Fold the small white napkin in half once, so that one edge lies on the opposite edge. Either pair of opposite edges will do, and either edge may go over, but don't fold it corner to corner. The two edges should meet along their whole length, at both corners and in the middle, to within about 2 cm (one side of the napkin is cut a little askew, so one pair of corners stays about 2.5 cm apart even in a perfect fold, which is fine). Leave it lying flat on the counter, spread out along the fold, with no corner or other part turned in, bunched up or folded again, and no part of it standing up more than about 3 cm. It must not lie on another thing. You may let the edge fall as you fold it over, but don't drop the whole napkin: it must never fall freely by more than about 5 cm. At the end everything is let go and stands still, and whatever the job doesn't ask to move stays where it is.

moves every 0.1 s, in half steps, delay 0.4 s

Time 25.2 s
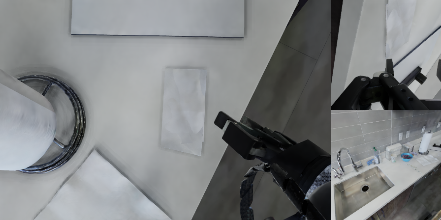C581 R522665271444562555428431505055e534562140

R495506481493496501500
R495508488494496502500
R494504492494496502500
R497500497
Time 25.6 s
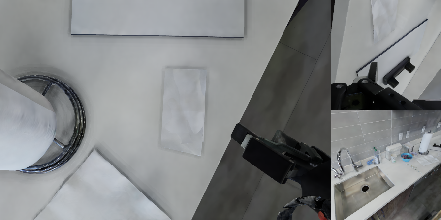C581 R526650266444561556428431503088e536550133

hold
R503498503
R502496506
R500498506
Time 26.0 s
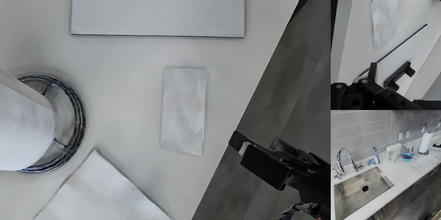C581 R526651263443562554428431504088e536549133

R500498506
R500500506
R500500506
R498502504
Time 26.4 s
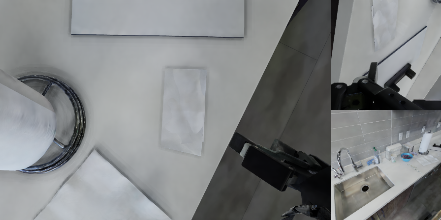C581 R526651263442563552429430505088e536549133

R500502503
R500504503
R500504503
R500504503
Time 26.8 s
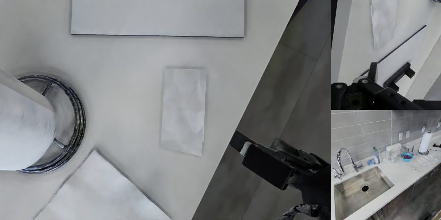C581 R526650263442562553429430504088e536549133

R500504503
R500504503
R500504503
R501504502
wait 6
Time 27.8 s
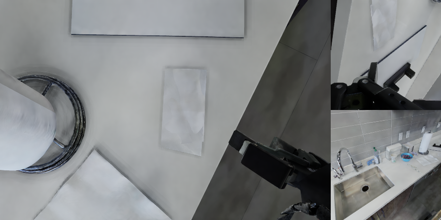C581 R526651263442562553429430504088e536549133

hold
hold
hold
hold
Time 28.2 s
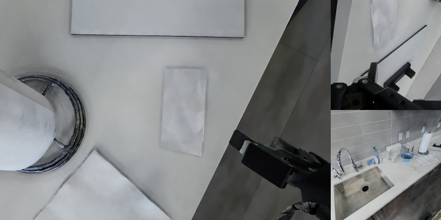C581 R526651263442562553429430504088e536549133

hold
hold
hold
hold
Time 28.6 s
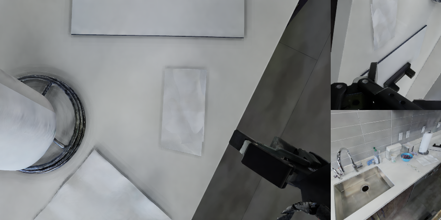C581 R526651263442562553429430504088e536549133

hold
hold
hold
hold
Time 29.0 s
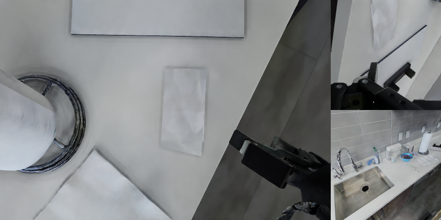C581 R526651263442562553429430504088e536549133

done
